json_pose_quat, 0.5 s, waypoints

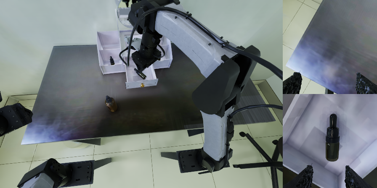R 388 -55 155, 4 10 -99, 62 -78 -5, 40. L 191 380 173, 46 23 -86, 45 -89 0, 64. Camera 55 1 568, 44 -8 -90, -9 -99 4
{"right": {"position": [0.388, -0.055, 0.155], "rotation": [0.039, -0.943, -0.328, -0.037], "gripper": 0.040}, "left": {"position": [0.191, 0.380, 0.173], "rotation": [0.060, -0.938, -0.222, -0.259], "gripper": 0.064}}

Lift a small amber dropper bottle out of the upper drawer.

{"right": {"position": [0.386, -0.058, 0.092], "rotation": [0.039, -0.942, -0.331, -0.034], "gripper": 0.039}, "left": {"position": [0.190, 0.380, 0.173], "rotation": [0.060, -0.938, -0.222, -0.258]}}
